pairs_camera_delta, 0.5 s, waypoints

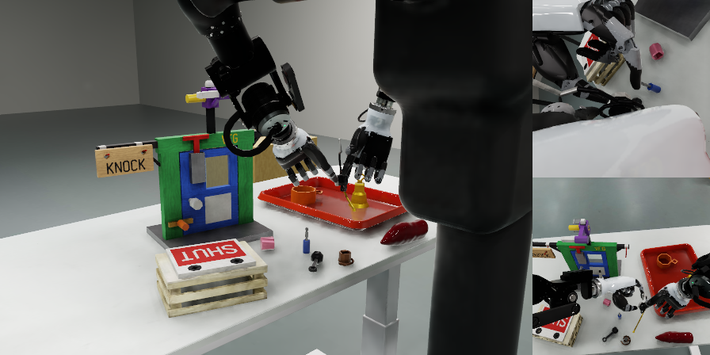R 155 7 980, -66 64 -40, 4 56 83, 46, tips -28 99 193, -36 171 215, -42 112 160, -63 117 152, -84 123 145. L 133 -1 980, 80 58 14, -7 -15 99, 37, tips 22 115 189, 23 188 198, 32 129 148, 54 134 141, 75 138 136. Camera 391, 0 -97 -25

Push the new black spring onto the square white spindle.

R: position x=+0 y=+0 z=+1 rotation rx=+0.1 ry=+0.1 rz=+0.0 grip=-46 thumb thumb_x=+0 thumb_y=+0 thumb_z=+0 index index_x=+0 index_y=+0 index_z=+0 | L: position x=+12 y=+10 z=+1 rotation rx=+0.0 ry=+0.2 rz=+0.3 grip=-37 thumb thumb_x=+0 thumb_y=+6 thumb_z=+0 index index_x=+1 index_y=-10 index_z=+0
